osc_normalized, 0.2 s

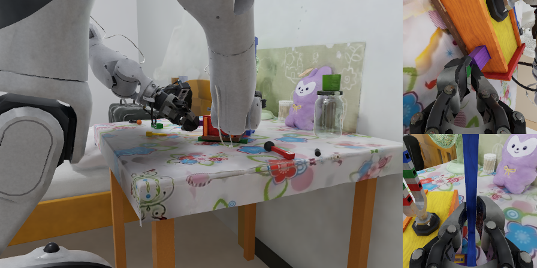R 500 -31 117, 66 75 3, 75 -66 0, 12. L 354 40 47, 75 -39 -53, 13 -71 70, 0. Camera -22 -813 207, 41 89 -20, 91 -42 0

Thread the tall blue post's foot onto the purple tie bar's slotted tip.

[-0.005, 0.003, 0.002, 0.000, 0.000, 0.000, 1.00, 0.006, 0.000, 0.003, 0.000, 0.000, 0.000, 1.00]
